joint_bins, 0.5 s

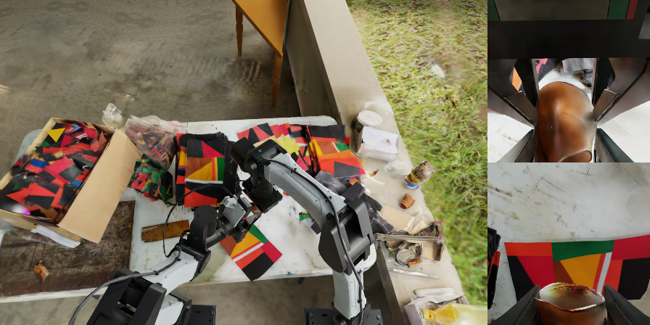R joints 39 113 104 -81 2 91, 292 3 143, 2 -3 -100, -79 -62 0, 41. L joints -24 69 14 39 27 7, 273 27 139, 60 -76 -25, -78 -62 0, 38. Camera -122 45 970, 56 1 -83, 2 -100 0

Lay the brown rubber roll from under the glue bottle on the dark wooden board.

128 128 129 128 128 129 167 128 126 129 124 128 129 85
